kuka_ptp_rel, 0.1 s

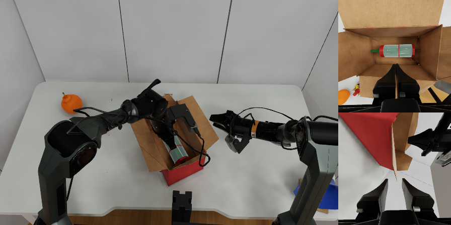R joints -5 109 -45 -78 -61 -76, 378 -138 151, 45 84 -32, -10 40 91, 35. L joints -39 110 -82 1 54 24, 323 28 144, 18 -15 -97, -91 -41 -11, 0. Camera -235 9 980, 62 1 -79, 2 -100 0

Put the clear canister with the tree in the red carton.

R: PTP_REL {A1 0.39, A2 0.66, A3 -0.56, A4 0.21, A5 -0.14, A6 -0.18}
R: GRIP(35.0)
L: PTP_REL {A1 -0.02, A2 0.02, A3 0.00, A4 0.05, A5 0.06, A6 -0.06}
